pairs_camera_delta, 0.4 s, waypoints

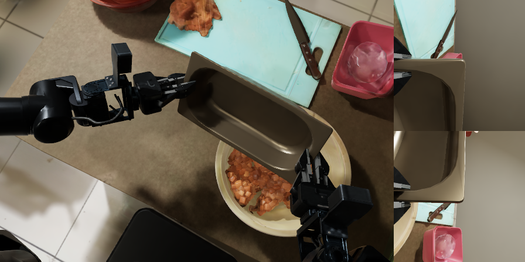R 233 58 645, 13 -77 62, 98 19 4, 17. L -21 -110 731, 91 -26 32, 41 71 -57, 17. Camera 902, 0 -25 -97

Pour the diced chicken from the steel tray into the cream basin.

R: position x=-58 y=-28 z=+1 rotation rx=-6.1 ry=-6.3 rz=-0.6 grip=-17 | L: position x=-64 y=-15 z=-1 rotation rx=-6.8 ry=-5.2 rz=-1.0 grip=-17
